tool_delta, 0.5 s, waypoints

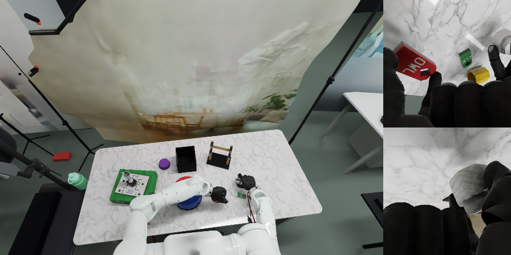R 298 1246 493, -61 74 30, -30 13 -94, 43, tips -3 -108 204, -2 -166 202, -9 -122 125, 3 -126 100, 12 -120 79. L 145 1213 371, 5 100 0, 100 -5 5, 54, tips -36 104 222, -27 170 204, -22 124 120, -8 125 110, 5 126 101. Camera 1296, -2 78 62, 100 3 0

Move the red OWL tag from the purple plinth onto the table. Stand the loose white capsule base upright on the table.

R496504508504488517487t500500500i500500500 L476512536504499510486t500500500i500500500
